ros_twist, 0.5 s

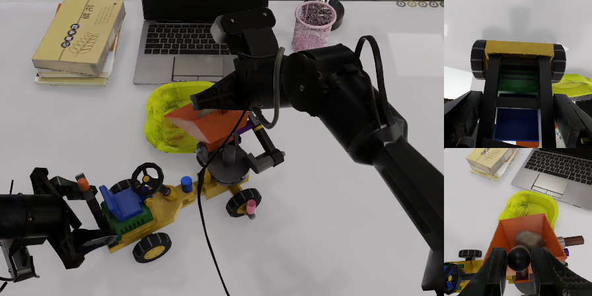R 434 -49 240, 55 43 -72, 45 -87 -18, 22. L 307 147 109, 36 -63 -69, 87 49 0, 66. Camera 6 -37 726, 56 -1 -83, -1 -100 0

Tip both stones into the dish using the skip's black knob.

right_twist: {linear: {x: 0.028, y: 0.018, z: 0.002}, angular: {x: 0.00, y: 0.00, z: 0.00}}
right_gripper: {position: 0.012}
left_twist: {linear: {x: 0.000, y: 0.000, z: 0.000}, angular: {x: 0.00, y: 0.00, z: 0.00}}
left_gripper: {position: 0.060}
